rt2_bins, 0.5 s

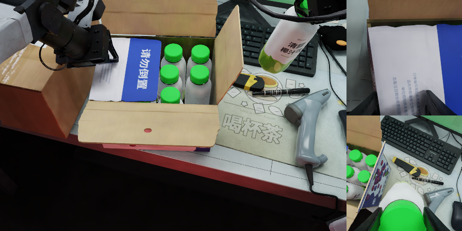R 287 -236 404, 63 14 -76, 20 -98 -2, 38. L 392 105 191, 34 -38 -86, -20 -92 33, 44. Camera -121 -6 751, 54 -3 -84, -6 -100 0

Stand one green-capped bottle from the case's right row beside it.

0 146 140 77 122 166 106 255 128 128 128 128 128 128 149
